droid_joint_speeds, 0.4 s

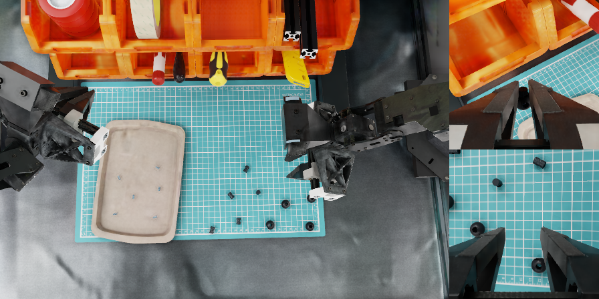R joints 10 -8 53 16 15 -1, -70 -146 69, -16 49 -86, 98 -1 -19, 28. L joints -29 -14 43 58 74 -115, 25 172 191, 71 -40 -58, -49 -87 1, 5. Camera -176 -5 800, 18 -4 -98, -3 -100 3

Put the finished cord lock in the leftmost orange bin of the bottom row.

[0.03, 0.19, -0.30, -0.43, 0.75, 0.21, 0.50, 0.18, 0.37, -0.11, 0.20, 0.40, -0.38, 1.00]
